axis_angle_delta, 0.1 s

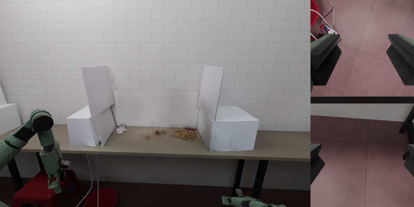R 739 -423 -144, 75 0 -66, 2 -100 2, 75. L 612 427 76, 3 -3 -100, -96 -28 -2, 50. Base. Camera 89 2 609, 96 1 -29, 1 -100 0

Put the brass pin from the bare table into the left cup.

right position: 0.0 0.0 0.0
left position: -0.3 0.1 2.1; rotation: 0.47 0.45 -0.76 3.3; gripper: 5.2
base: 0.0 0.0 0.0
